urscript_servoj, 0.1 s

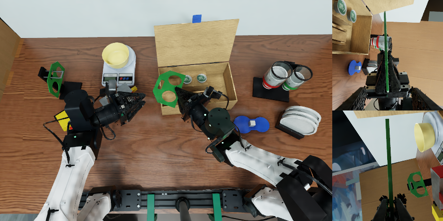R joints 38 88 31 56 -2 101, 349 14 220, 79 62 -4, -16 14 -98, 3. L joints 4 67 36 6 64 -68, 307 127 243, 49 -85 -19, 11 -15 98, 40. Camera 64 34 799, 35 3 -94, 1 -100 -3
servoj([0.6604, 1.5393, 0.5327, 0.9704, -0.0377, 1.7695]) # right
rq_move(247) # right
servoj([0.0776, 1.1667, 0.6303, 0.1073, 1.1085, -1.1954]) # left
rq_move(142) # left

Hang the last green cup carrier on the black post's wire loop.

servoj([0.6754, 1.5342, 0.5265, 0.9757, 0.0027, 1.7926]) # right
rq_move(255) # right
servoj([0.0689, 1.1512, 0.6289, 0.1093, 1.1072, -1.2177]) # left
rq_move(140) # left
